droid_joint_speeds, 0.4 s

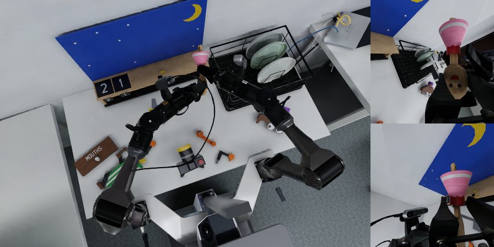R joints 15 71 -61 86 22 -29, 371 -106 389, 78 61 -13, 22 -46 -86, 41. L joints -37 90 -82 -69 29 17, 328 -74 372, 41 -88 -23, -42 -41 81, 48. Camera 23 72 1080, 26 -8 -96, -32 -95 0

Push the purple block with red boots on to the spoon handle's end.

[-0.47, -0.23, 0.06, -0.40, 0.43, 0.11, 0.60, 0.00, 0.00, 0.00, 0.00, 0.00, 0.00, 0.97]
